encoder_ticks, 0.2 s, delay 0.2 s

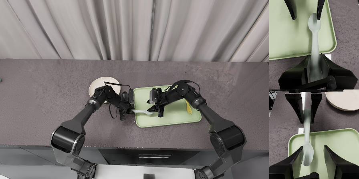R joints 25 96 -77 44 61 -86, 301 -12 101, 1 67 -74, 100 3 4, 41. L joints -18 90 -67 -35 62 85, 280 84 75, 4 -54 -84, -100 -3 -3, 21. Camera -125 47 878, 56 3 -83, 5 -100 0
2336,3144,1168,2550,2747,1068,41,1848,3067,1287,1646,2752,3014,21

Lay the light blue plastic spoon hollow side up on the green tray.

2336,3149,1170,2581,2782,1062,42,1843,3085,1284,1592,2747,3013,16
